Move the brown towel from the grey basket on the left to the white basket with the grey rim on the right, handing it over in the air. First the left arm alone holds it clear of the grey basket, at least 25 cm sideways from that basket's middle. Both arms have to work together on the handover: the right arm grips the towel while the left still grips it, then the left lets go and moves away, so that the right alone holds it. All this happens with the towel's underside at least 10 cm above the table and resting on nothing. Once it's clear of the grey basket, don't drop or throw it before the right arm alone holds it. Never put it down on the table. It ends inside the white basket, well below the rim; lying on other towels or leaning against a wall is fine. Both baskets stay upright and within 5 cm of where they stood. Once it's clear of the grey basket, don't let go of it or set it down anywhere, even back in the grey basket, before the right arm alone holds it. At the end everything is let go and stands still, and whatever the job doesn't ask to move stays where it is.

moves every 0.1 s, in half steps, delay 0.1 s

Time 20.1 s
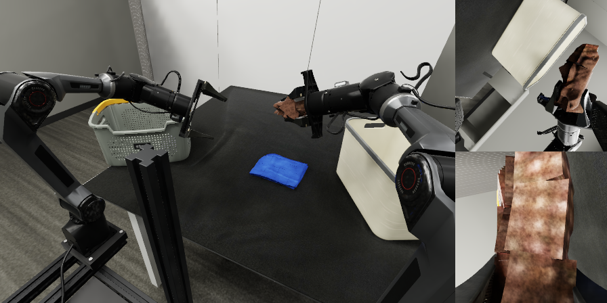C536 R538576399444549567525587457046 L490585401593536498530424558106

R665502478499496437490 L492518511495492503500
R664504477499496437490 L492518511495492503500
R664504477503494437490 L492518511496492505500
R661502480508488435490 L492516511496492505500
R661502483512484433490 L492516511495492503500
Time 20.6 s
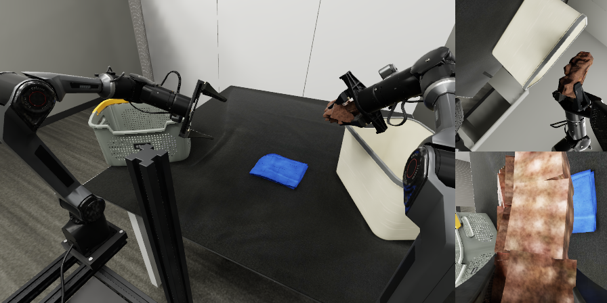C536 R571578394465569564561568460046 L490585401593536498530425558106

R661500483514480427490 L492516511495492503500
R661500480513478425490 L494516510495492503500
R658498473509476427490 L494516510495492503500
R654496466505474427490 L494514510495492503500
R633496466502478436490 L492514511495492503500
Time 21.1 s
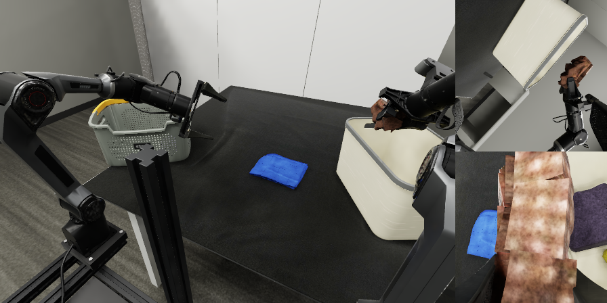C536 R603580389489575565591533476046 L490585401593537498531425558106

R616494466501480445490 L492516511495492503500
R584492474500486462490 L494516510495492503500
R561490483501492472490 L494516510495492503500
R537488492502498483490 L492514511495492503500
R521488498503500489490 L492516511495492503500
